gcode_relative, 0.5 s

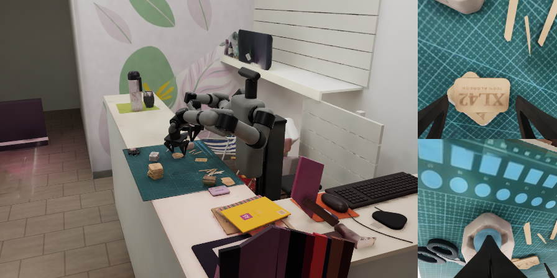R 236 -193 44, 23 14 -96, -28 96 8, 0. L 344 -85 28, -19 -17 -97, -65 76 0, 69. Camera 836 1696 771, -33 -88 -34, -94 35 0

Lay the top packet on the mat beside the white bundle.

T1 G91 G1 X8.5 Y-10.6 Z57.6 A2.6 B-6.1 C-4.0 S71.1
T2 G91 G1 X0.0 Y-0.7 Z-2.6 A0.0 B0.1 C0.0 S70.3
